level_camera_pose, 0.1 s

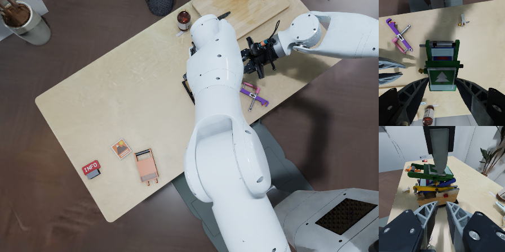R 156 770 334, -78 59 -21, -25 1 97, 14. L 48 743 295, -1 100 4, -89 0 -46, 55. Camera 903, 0 99 17, 100 0 0
R539692334422559479475501597014 L512686324499600504411500454055

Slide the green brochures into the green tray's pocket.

L512686324498600504411500453015
